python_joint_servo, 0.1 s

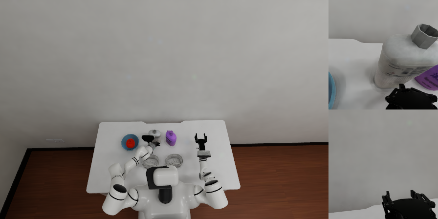R joints 24 119 -7 8 -64 -73 5, 481 -320 139, 100 -5 2, -5 -100 -4, 62. L joints -40 -116 128 64 -16 -41 -53, 465 48 55, 55 -24 -80, -16 -97 18, 0. Camera -105 20 1464, 54 -3 -84, -5 -100 1
right.servo_j([0.420, 2.072, -0.118, 0.135, -1.119, -1.275, 0.092])
right.gripper.move(0.062)
left.servo_j([-0.697, -2.033, 2.231, 1.113, -0.278, -0.719, -0.929])
left.gripper.move(0.000)

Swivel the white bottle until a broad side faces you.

left.servo_j([-0.764, -2.036, 2.261, 1.032, -0.281, -0.666, -0.982])
